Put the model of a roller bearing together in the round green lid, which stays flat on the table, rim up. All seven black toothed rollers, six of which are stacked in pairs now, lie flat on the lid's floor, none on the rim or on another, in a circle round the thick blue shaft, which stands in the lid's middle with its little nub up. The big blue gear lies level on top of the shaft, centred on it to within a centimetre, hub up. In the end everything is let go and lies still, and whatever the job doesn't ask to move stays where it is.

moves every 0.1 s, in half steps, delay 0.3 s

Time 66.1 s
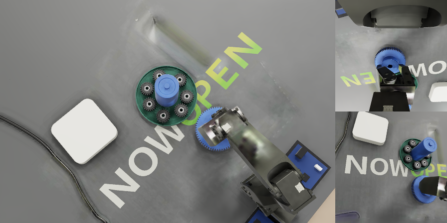C580 R518675272492599510580500561031

R497496503
R498496501
hold
hold
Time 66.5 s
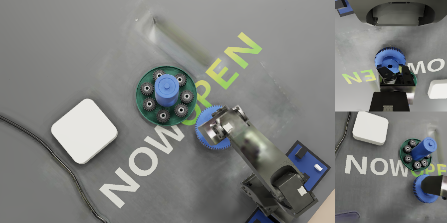C580 R518674272492599511580500561031

hold
hold
hold
hold
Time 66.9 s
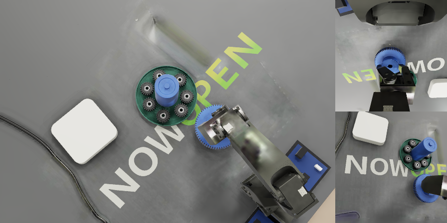C580 R518674272491599511580500560031

R497478503500498500490
R493456504500494500490
R460432527504486505490
R433420542501476502490
R420450551503478503490
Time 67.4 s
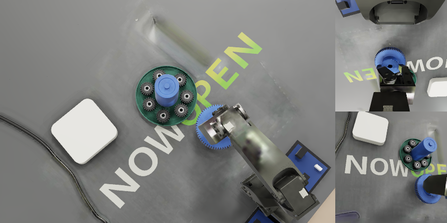C580 R518671272492599510580500560031

R414480554504480505490
R444504536504488505490
R469514519505494506490
R488512505
